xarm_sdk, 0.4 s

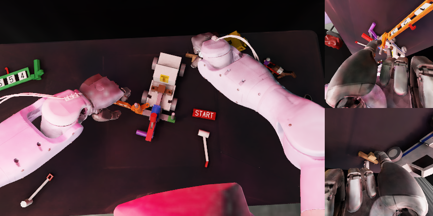R 597 -136 18, -5 1 -100, -95 30 5, 32, tips -52 -68 199, -49 -109 200, -28 -75 101, -8 -76 93, 11 -84 84. L 427 124 146, -5 -16 -99, 89 -46 3, 28, tips -48 76 195, -46 113 194, -28 79 97, -7 80 91, 12 87 82. Camera 240 24 946, 20 -2 -98, -11 -99 0
right.set_servo_cartesian([597.0, -136.4, 17.7, 177.1, -0.1, -107.7])
right.set_gripper_position(287)
right.move_thumb(-52.5, -68.3, 199.4)
right.move_index(-48.8, -109.1, 199.9)
right.move_middle(-28.2, -74.6, 100.9)
right.move_ring(-8.3, -75.7, 92.6)
right.move_little(11.3, -83.9, 83.7)
left.set_servo_cartesian([427.2, 124.2, 146.4, 178.2, 9.4, 62.4])
left.set_gripper_position(245)
left.move_thumb(-48.3, 76.3, 195.3)
left.move_index(-46.3, 113.2, 194.0)
left.move_middle(-27.6, 78.8, 96.6)
left.move_ring(-6.9, 80.2, 90.7)
left.move_little(12.4, 86.7, 82.2)

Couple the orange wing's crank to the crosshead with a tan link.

right.set_servo_cartesian([596.6, -135.9, 14.7, 176.9, -0.1, -107.7])
right.set_gripper_position(279)
left.set_servo_cartesian([427.4, 124.1, 146.4, 178.2, 9.4, 62.5])
left.set_gripper_position(263)
left.move_thumb(-48.3, 76.4, 195.2)
left.move_index(-46.2, 113.0, 194.0)
left.move_middle(-27.8, 78.9, 96.4)
left.move_ring(-6.9, 80.1, 90.8)
